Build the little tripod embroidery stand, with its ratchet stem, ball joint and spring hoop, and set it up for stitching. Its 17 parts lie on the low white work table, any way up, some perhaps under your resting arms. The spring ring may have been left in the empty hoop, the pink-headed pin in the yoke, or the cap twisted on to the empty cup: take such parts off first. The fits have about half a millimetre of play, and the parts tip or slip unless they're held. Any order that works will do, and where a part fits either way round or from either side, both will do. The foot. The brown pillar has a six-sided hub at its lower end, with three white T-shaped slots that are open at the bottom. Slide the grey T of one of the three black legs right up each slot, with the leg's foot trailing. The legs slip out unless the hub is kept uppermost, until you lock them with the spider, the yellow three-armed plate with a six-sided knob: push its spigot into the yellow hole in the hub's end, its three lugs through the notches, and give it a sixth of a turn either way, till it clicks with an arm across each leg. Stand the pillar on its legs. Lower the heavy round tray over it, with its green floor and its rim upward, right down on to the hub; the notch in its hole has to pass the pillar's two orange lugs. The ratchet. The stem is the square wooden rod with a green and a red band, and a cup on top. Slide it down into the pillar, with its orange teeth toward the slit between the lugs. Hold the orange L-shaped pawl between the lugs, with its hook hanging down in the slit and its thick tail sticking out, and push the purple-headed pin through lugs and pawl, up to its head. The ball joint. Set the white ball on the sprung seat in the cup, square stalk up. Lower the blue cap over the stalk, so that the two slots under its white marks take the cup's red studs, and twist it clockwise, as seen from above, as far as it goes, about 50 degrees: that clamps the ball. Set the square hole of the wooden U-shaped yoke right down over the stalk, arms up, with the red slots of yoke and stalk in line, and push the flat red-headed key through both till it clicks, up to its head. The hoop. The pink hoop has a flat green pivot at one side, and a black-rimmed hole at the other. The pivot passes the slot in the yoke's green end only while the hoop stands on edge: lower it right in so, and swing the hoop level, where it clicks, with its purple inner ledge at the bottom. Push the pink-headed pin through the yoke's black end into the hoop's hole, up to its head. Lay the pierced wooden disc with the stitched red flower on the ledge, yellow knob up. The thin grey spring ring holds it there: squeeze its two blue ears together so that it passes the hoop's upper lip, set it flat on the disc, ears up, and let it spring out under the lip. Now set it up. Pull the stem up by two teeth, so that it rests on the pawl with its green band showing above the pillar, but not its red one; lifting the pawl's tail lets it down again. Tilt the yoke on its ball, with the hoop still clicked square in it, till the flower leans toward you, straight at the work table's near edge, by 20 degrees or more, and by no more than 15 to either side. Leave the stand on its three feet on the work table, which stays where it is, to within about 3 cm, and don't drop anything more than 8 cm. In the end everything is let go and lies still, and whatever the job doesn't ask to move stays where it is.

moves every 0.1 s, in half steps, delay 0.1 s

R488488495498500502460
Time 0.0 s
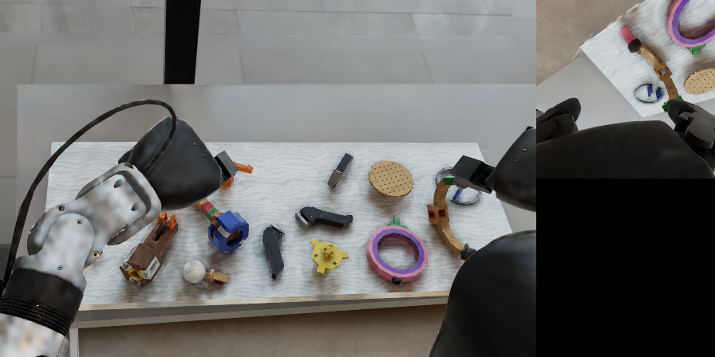C551 R588654371518595527409505542095e620633310 L490655363481590539585495553094e466634297

R475476490494500503460
R445472485485498511468
R427476485479498514482
R435488484481496512492
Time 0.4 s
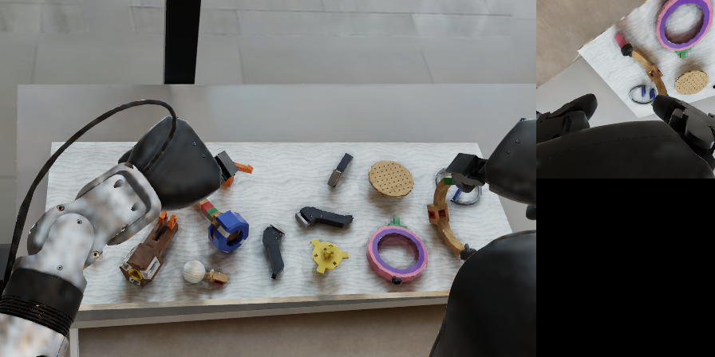C551 R581650369514597521409504542056e619633313 L490655363481590539585495553094e466634297

R437500486477498512500
R431508488475498512500
R427508489475498514500
R429516487475498512500
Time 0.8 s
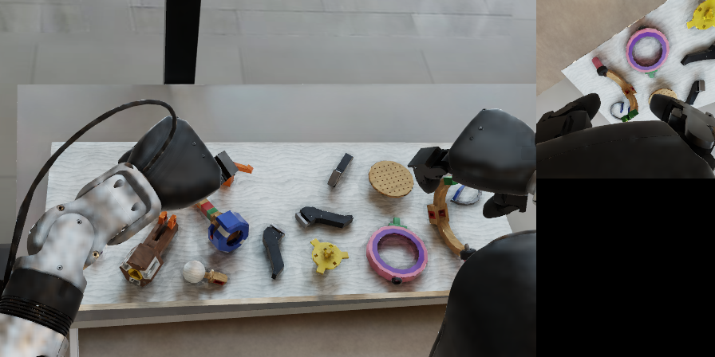C551 R569650368506600508408502540055e613636319 L490655363481590539585495553094e466634297

R427520489473498514500
R428520491475498512500
R432526492475498512500
R432532492477498512500
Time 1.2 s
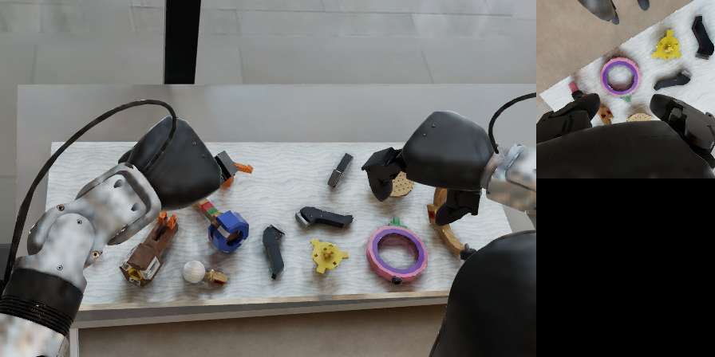C551 R556654366497600492408500538055e606640325 L490655363481590539585495553094e466634297

R432532492477498512500
R442534493481500508500
R453534492487500507500
R461530492491498505500
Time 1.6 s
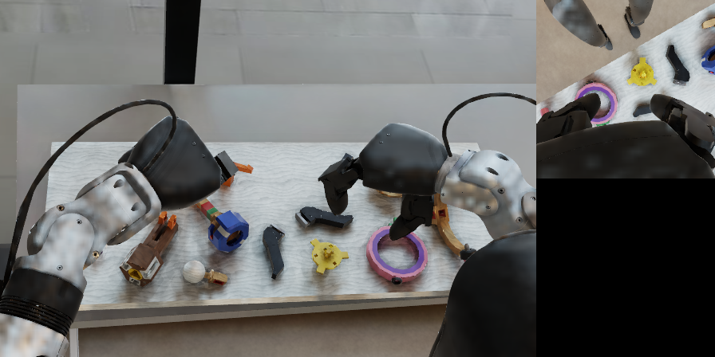C551 R545660364489597478407498538055e599644327 L490655363481590539585495553094e466634297

R468526495494498503500
R476520496494498501500
R484518495
R489518493
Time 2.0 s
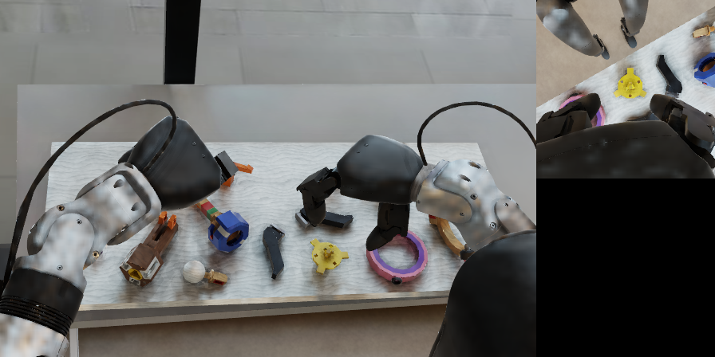C551 R541664363487596474408498538055e596646327 L490655363481590539585495553094e466634297

R491516493
R490516495
R490514495
R491514493
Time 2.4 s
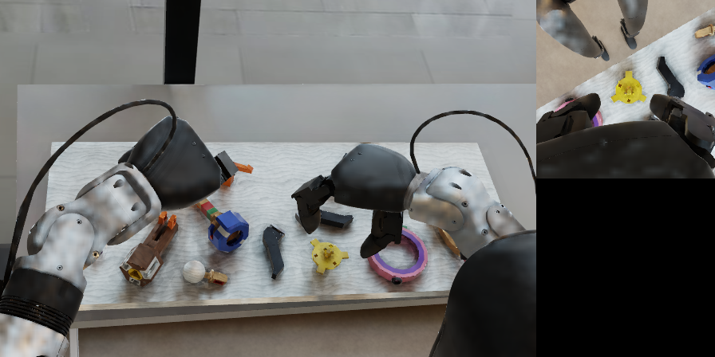C551 R540667363487596474408498538055e595647327 L490655363481590539585495553094e466634297

R491510493502496500500
R492506495
R494502497
R494500495
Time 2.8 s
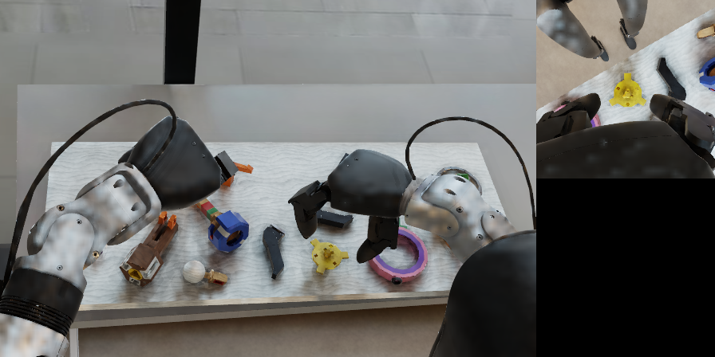C551 R540668362487596474408498538055e595648326 L490655363481590539585495553094e466634297

R494500495
R494498495
R494498495
R494498497
R496498498
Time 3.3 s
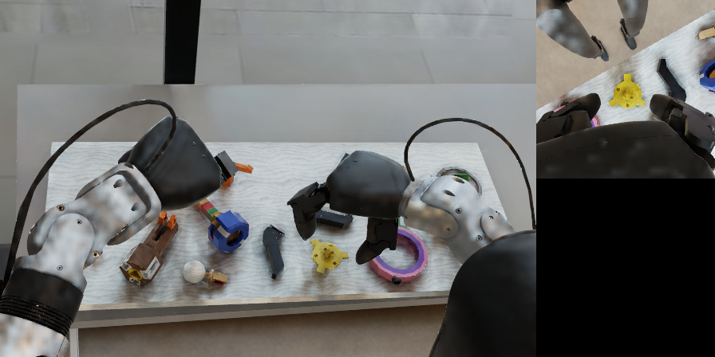C551 R539669362487596474407498537055e595648326 L490655363481590539585495553094e466634297

hold
hold
hold
hold
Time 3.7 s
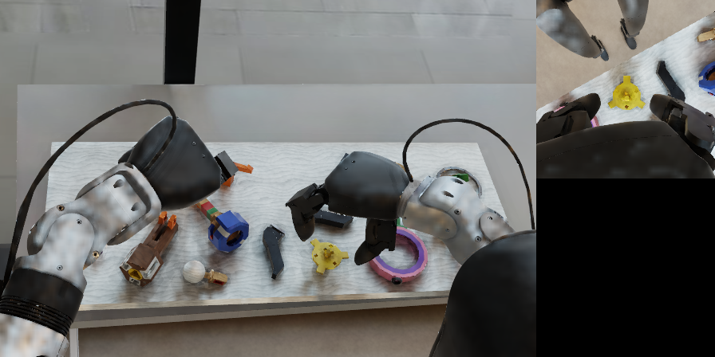C551 R539668362488596474407498537055e595648326 L490655363481590539585495553094e466634297

R500514500
R498528498
R498534498
R500532496498502498500
R500526498
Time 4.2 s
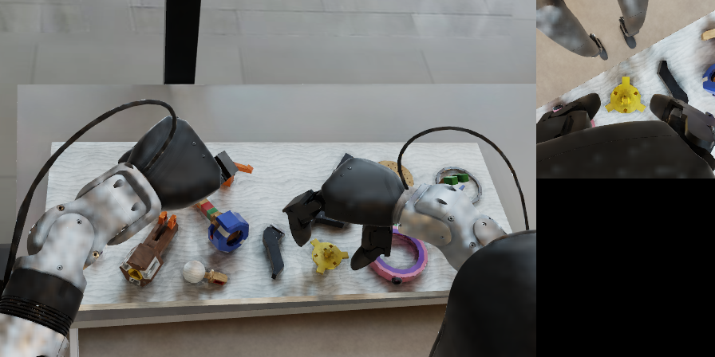C551 R539672362488596475407498537055e594649325 L490655363481590539585495553094e466634297

R500520498
R500516498
R502514496
R500510496
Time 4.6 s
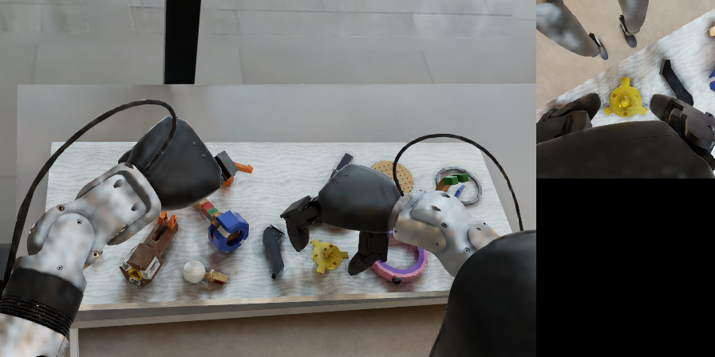C551 R539675362488596475407498538055e594650325 L490655363481590539585495553094e466634297

R500506498
R502506498498502500460
R502506498498502500460
R500504498498500500460
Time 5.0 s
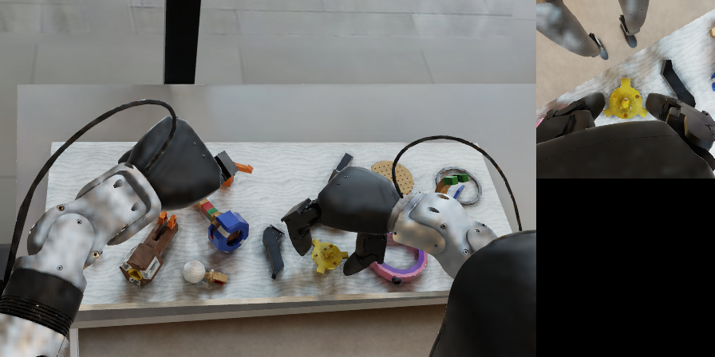C551 R539675361488596475407498538035e594650325 L490655363481590539585495553094e466634297

R500502498498500500469
R500502498498500500469
R500502498498500500469
R500492498
R500480498
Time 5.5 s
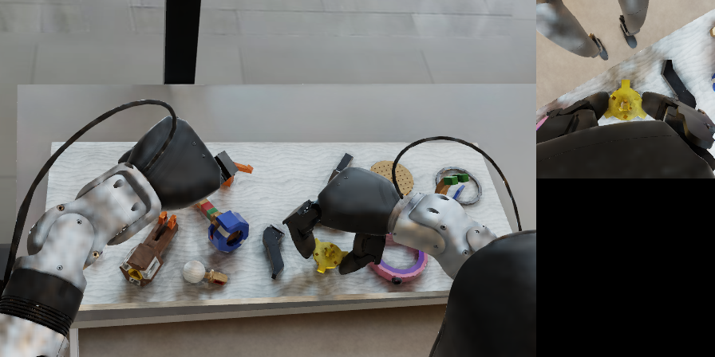C551 R539675361488596474407499538034e594650325 L490655363481590539585495553094e466634297

R500462500
R500442504
R498454504
R498474502
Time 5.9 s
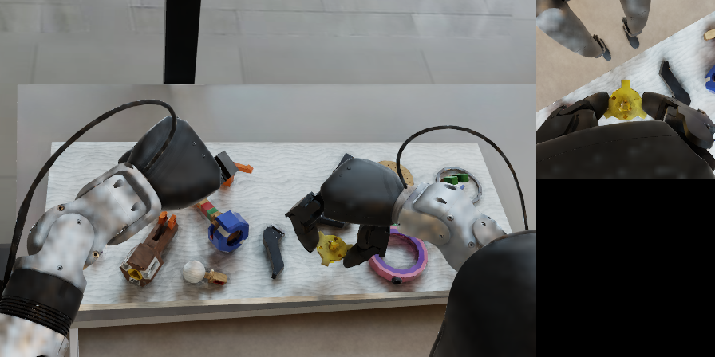C551 R539669361490596474407500538034e594649326 L490655363481590539585495553094e466634297

R500490502
R500492502
R500492502
R500492502
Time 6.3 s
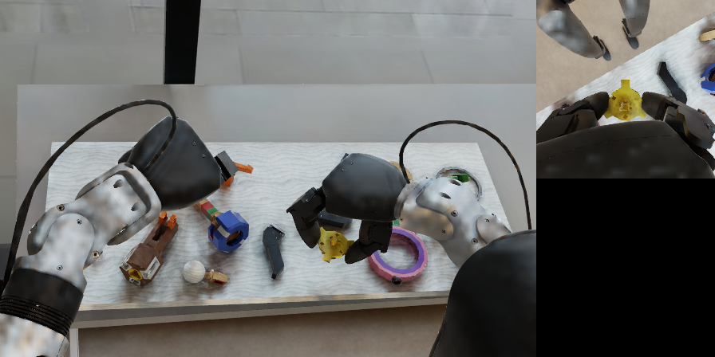C551 R539669361489596474407500538034e594648326 L490655363481590539585495553094e466634297

R500494502
hold
hold
hold
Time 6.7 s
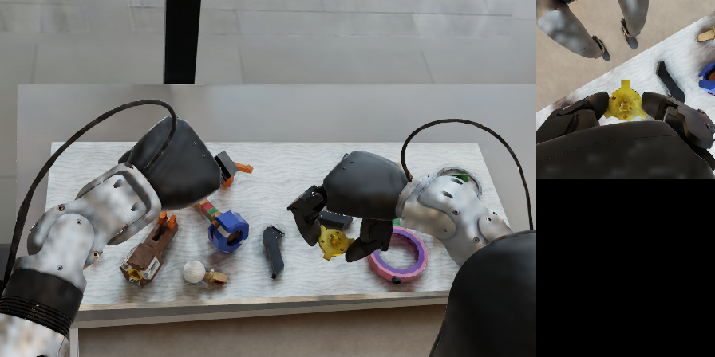C551 R539668361489596474407499538034e594648326 L490655363481590539585495553094e466634297

hold
R490482497503496506490 L507488495495500489460
R482466496505492514490 L515474491488500479460
R469456491506486525490 L519470490481500468460
R459456486507482533490 L521470492479498464464
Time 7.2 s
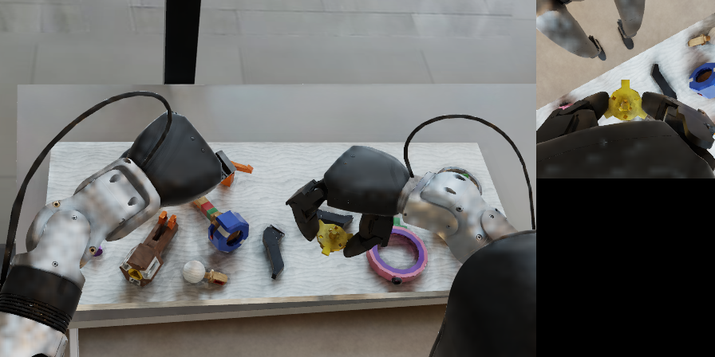C551 R537664361483595476406492535034e594648327 L492651362490593534584490553060e466634298

R457458482508480539490 L519478494477498462475
R461462482506482541490 L518480496478500460486
R465466483504484543490 L518486498476500460495
R469468483502486542490 L520490496476500460500
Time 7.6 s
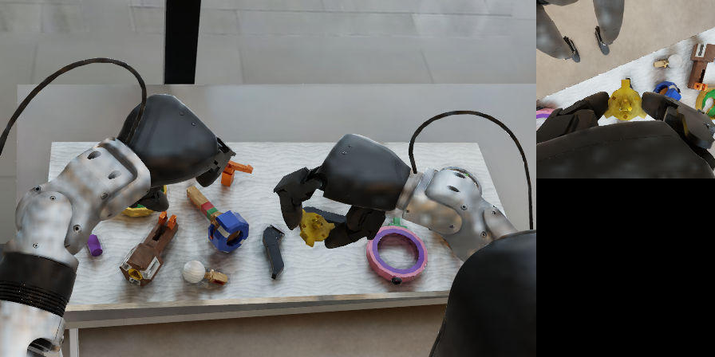C551 R529656358463590478408468523034e593649326 L495648362511597522579478557036e466633300

R473466484500488542490 L520490498476500460500
R477466484498490544490 L518490498476500458500
R483464484496494544490 L518490500476500458500
R489464487496494544490 L518490500476500460500
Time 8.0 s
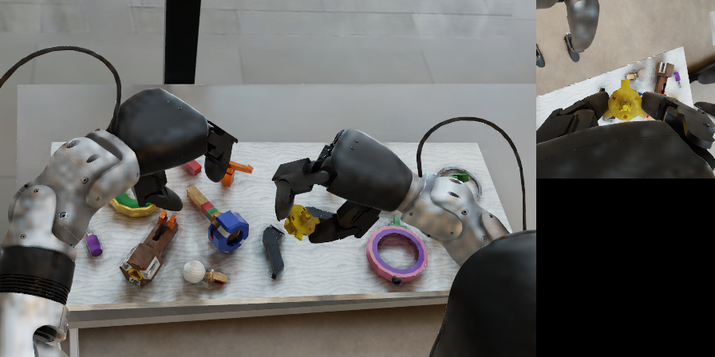C551 R525650356442578475418445518034e591652325 L498646362534594508572468562036e467635302

R493462491494496546490 L518490502478500460500
R497464494494498546490 L518490502478500460500
R502464496492502545490 L518492502478500460500
R506464499492502543490 L518490500478500460500
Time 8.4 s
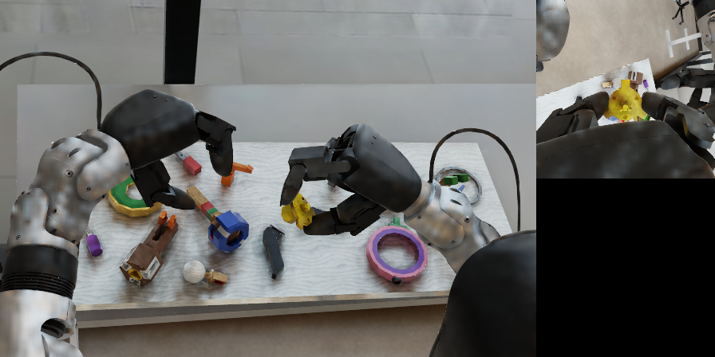C551 R525643355424559474436426520034e590654322 L500645362556583497562461568036e469637304

R512464503492504543490 L518492500478500460500
R516466505490506543490 L520492502478500460500
R519468508490508543490 L520494502476500460500
R523468512490508543490 L518494502475502462500
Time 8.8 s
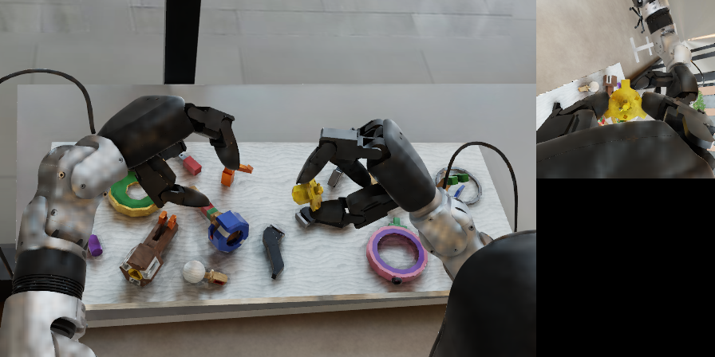C551 R528636357410536476458413526034e588657320 L503644363574566488551456574036e471640306

R529470515490510543490 L518494500475502462500
R531472517488512541490 L518494500478502460500
R535476517488512539490 L520494500478500460500
R536476519488514539490 L520492502478500460500
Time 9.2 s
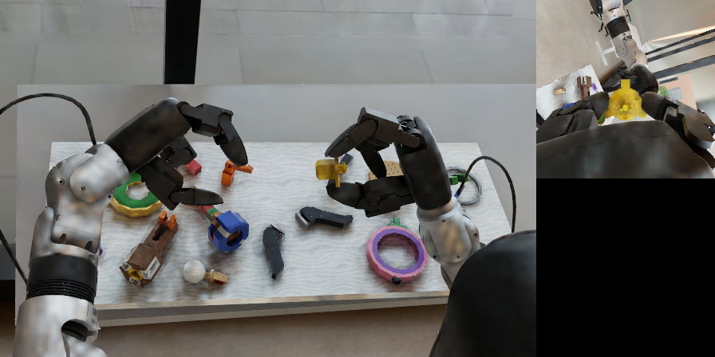C551 R533631361402511482483407533034e587658318 L506644363587545480540456580036e473643306

R523488512492508525490 L520490502478500460500
R508496503495502512490 L522488502480502460500
R498504496 L522488500480502460500
R495504493 L522488500480500460500
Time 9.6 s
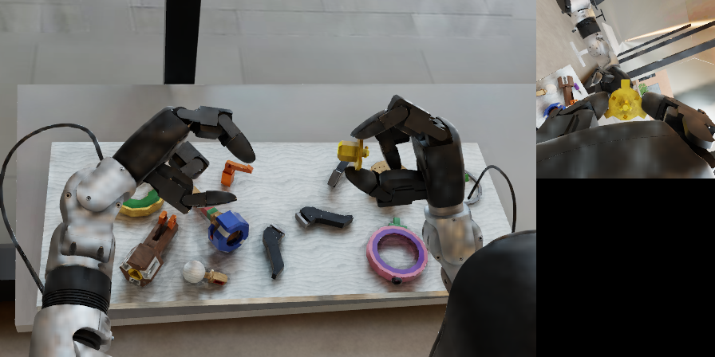C551 R537628363401500487496407537034e586659317 L509643364595520477529460587036e476647306

R495506493 L524488500480500460500
R495506493 L526488500480502460500
R495504493 L526488500480502460500
R494502495 L526488500479502462500
